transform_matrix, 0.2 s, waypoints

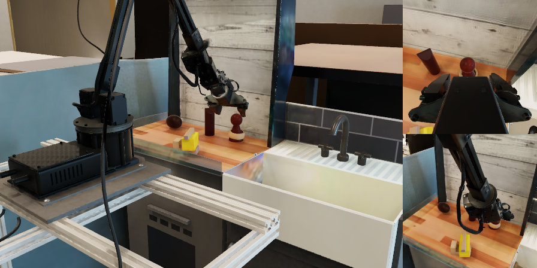R 382 19 95, 77 22 -60, 29 -96 2, 56. Camera -396 -559 329, 72 63 -29, 65 -76 0
matrix: 0.574 0.288 0.767 0.382 0.186 -0.957 0.221 0.019 0.798 0.015 -0.603 0.095; gripper: 0.056

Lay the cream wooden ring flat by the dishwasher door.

matrix: 0.556 0.297 0.776 0.388 0.177 -0.955 0.238 0.020 0.812 0.005 -0.584 0.089
